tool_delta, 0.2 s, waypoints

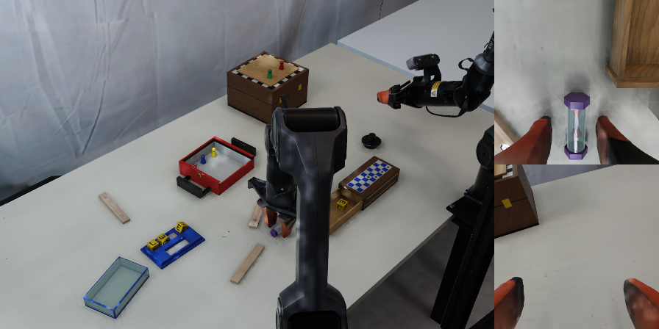R 359 764 1215, -56 45 69, 82 20 53, 71. L 65 853 851, 0 100 0, 71 0 -70, 31. Camera 870, 0 63 78, 100 0 0

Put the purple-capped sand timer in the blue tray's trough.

R500500500500500500501 L500500500500500500501
